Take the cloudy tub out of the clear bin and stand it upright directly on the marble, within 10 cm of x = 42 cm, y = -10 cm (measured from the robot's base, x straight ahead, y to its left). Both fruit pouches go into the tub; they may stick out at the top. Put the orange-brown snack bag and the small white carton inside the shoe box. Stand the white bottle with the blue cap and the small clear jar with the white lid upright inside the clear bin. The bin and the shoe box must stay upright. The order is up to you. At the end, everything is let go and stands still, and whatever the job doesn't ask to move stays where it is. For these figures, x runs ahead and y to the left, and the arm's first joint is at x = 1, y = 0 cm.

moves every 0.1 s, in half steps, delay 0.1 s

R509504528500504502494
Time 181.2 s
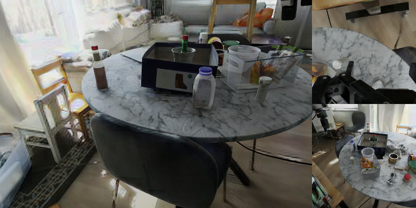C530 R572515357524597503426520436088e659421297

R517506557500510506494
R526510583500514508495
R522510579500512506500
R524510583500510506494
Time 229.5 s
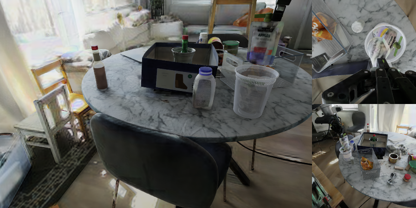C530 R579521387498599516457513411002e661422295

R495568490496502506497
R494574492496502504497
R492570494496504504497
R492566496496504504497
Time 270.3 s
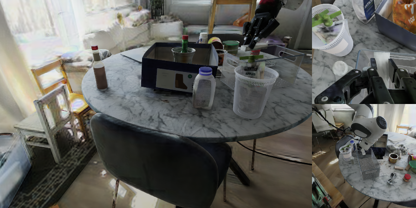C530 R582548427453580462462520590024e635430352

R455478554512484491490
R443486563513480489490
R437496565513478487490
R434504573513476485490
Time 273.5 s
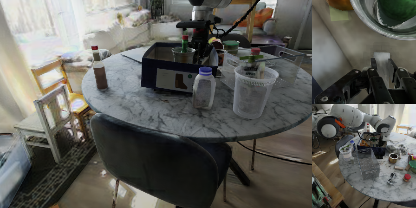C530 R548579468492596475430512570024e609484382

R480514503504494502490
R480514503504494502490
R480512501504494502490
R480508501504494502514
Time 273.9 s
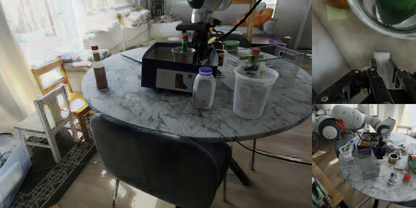C530 R547581469492596475430512570024e608486382

R480506501504494502512
R478502501504494502512
R478502501504494502506
R480502501504494502500
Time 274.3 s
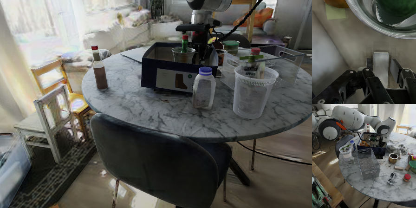C530 R547582469492596475430512570036e608487382

R480502499504494502500
R484502499504496502500
R490502501
R496502502
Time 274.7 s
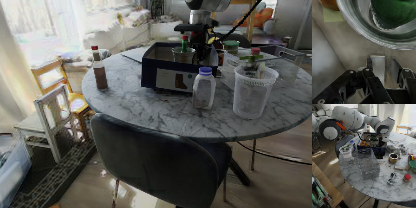C530 R545582468491597476429511570035e608487382

hold
R506502502
R504500500
hold
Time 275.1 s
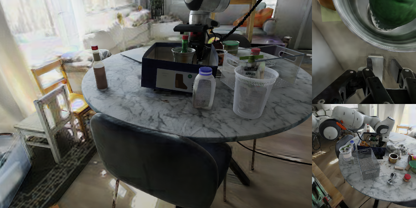C530 R545582469492597477428510569035e607487382

hold
R498500496
R498500496
R498500496
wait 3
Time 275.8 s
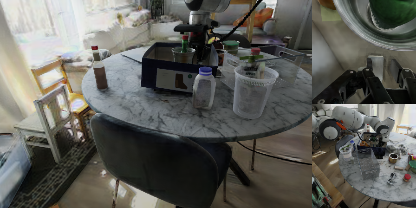C530 R545583469491597477429510569035e607487382

hold
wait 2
R506450496
R510404493
R515360489
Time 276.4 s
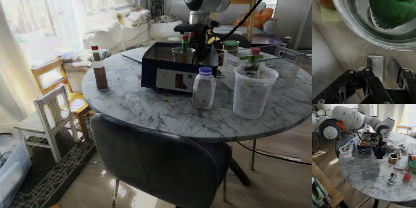C530 R545581469491597477429510569035e607486382

R521332481
R528326465494498498500
R532332454492500496500
R533378432496484496500
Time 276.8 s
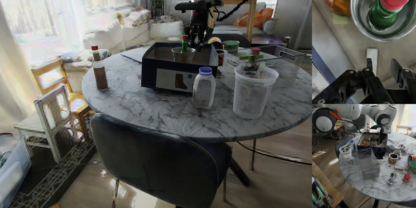C530 R545559470490597480428507569035e609474379

R535420412498470496500
R536462392502458496500
R536488382506454496500
R533498402508462494500
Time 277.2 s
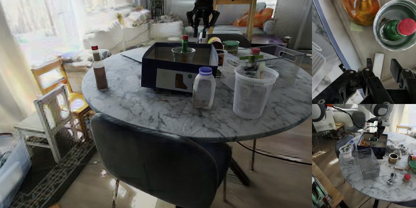C530 R547546461491597479420505560035e612459372

R533498398508460494500
R533494398510456497500
R528492417510464497500
R525492411512460497500
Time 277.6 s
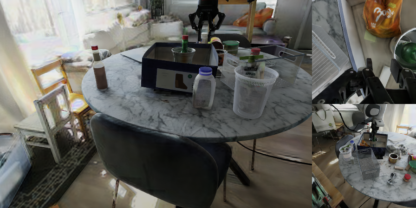C530 R549547448495598480410504544035e614446363

R521490407512456499500
R516490423512462499500
R510490418512460499500
R506490414514456499500
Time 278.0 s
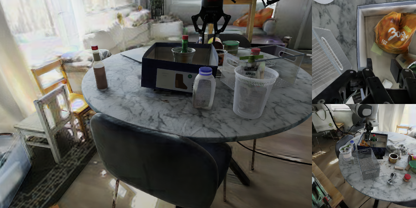C530 R550547437496598483404501527035e617438355

R505490432512464497500
R500490426514460497512
R494488422514456499512
R495488438514462499510
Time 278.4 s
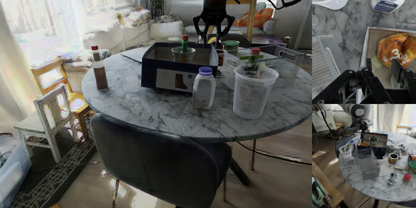C530 R549547425498599486400500510042e620433348

R489488431514460499509
R484488427516458499508
R485488439514462499506
R481488437514460499507
